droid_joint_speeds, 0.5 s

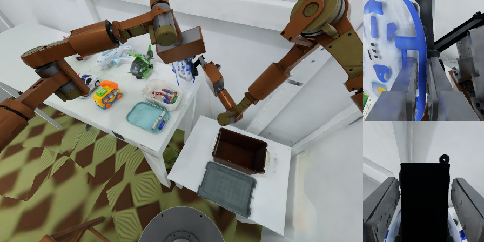R joints -142 -95 123 -102 -1 96 -137, 792 -85 145, 87 45 22, 37 -28 -88, 33. L joints -14 85 -22 -74 -56 81 -87, 757 -25 171, 46 -28 -84, 1 -95 32, 5. Base. Head 0 57. Camera 216 0 552, 54 1 -84, 1 -100 0

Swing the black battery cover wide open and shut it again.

[0.26, 0.24, -0.57, 0.04, -1.19, -0.89, 0.76, 0.66, 0.00, 0.00, 0.00, 0.00, 0.00, 0.01, -0.03, 1.00, 0.000, 0.000, 0.000, 0.00, 0.00]
